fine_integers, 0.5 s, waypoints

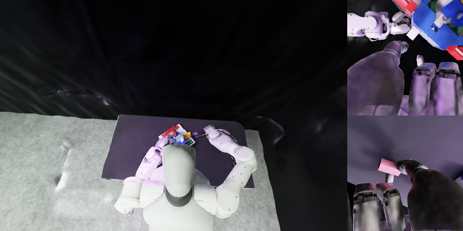R 566 -239 25, 12 -8 -99, -99 -9 -12, 13, tips -35 -86 194, -35 -109 197, -18 -75 99, 1 -78 91, 19 -87 80. L 419 35 160, 34 -80 -49, 93 38 3, 30, tips -44 77 197, -42 114 197, -17 75 101, 3 76 93, 21 82 84. Camera -86 36 1324, 53 2 -85, 8 -100 2
56560,-23938,2488,-22934,20946,-2244,1267,-3477,-8600,19422,-3505,-10900,19661,-1757,-7467,9886,112,-7829,9054,1934,-8684,8012,41860,3475,15983,12173,17788,-6837,3016,-4409,7683,19677,-4211,11438,19745,-1658,7479,10083,284,7552,9272,2060,8246,8412

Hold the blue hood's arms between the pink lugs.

56573,-23833,1775,-22913,20941,-2246,943,-3517,-8515,19473,-3529,-10960,19685,-1756,-7465,9888,112,-7829,9054,1933,-8685,8012,41846,3456,15985,12193,17779,-6854,3277,-4399,7713,19664,-4203,11415,19737,-1658,7480,10082,284,7553,9271,2060,8247,8411
